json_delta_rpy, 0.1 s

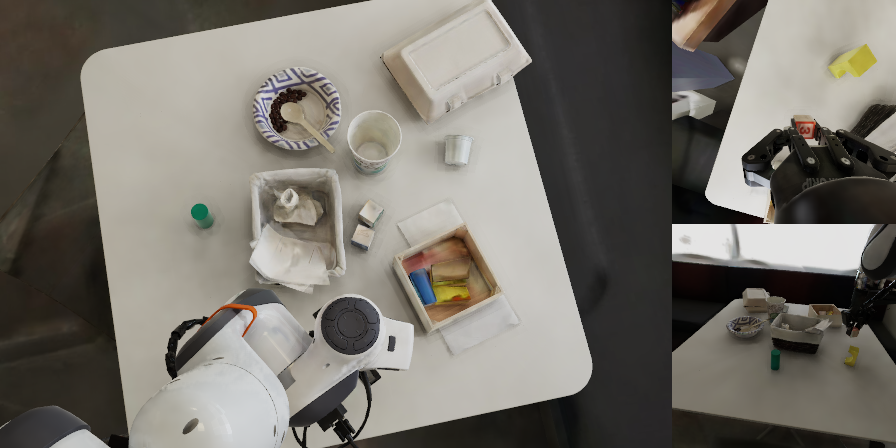R 358 -201 58, 0 0 -100, 63 78 0, 31. Camera 249 -211 1311, 23 6 -97, 25 -97 0

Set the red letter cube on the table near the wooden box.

{"arm": {"position": {"x": -0.5, "y": 0.2, "z": -4.4}, "grip": 0.18}}
